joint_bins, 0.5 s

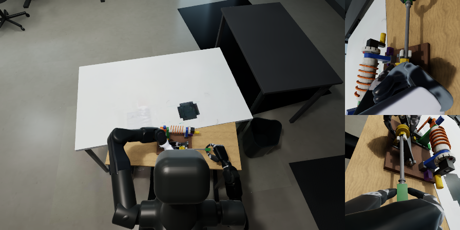R joints 1 -19 -1 -23 -34 1 22, 390 -193 82, 35 75 -56, 86 -3 51, 16, tips -22 108 163, -23 145 179, -27 98 112, -47 103 114, -64 103 107. L joints -89 30 -107 6 134 6 52, 399 -34 83, 60 -54 -59, -72 -4 -70, 34, tips 48 107 158, 50 165 163, 42 111 103, 62 113 95, 77 117 89. Camera -90 27 1272, 52 -1 -85, -1 -100 0

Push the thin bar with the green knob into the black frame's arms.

127 130 129 126 125 131 130 0 128 128 128 128 128 128 128 128 128 128 128 128 128 128 128 128 128 128 128 128 128 128 0 128 128 128 128 128 128 128 128 128 128 128 128 128 128 128
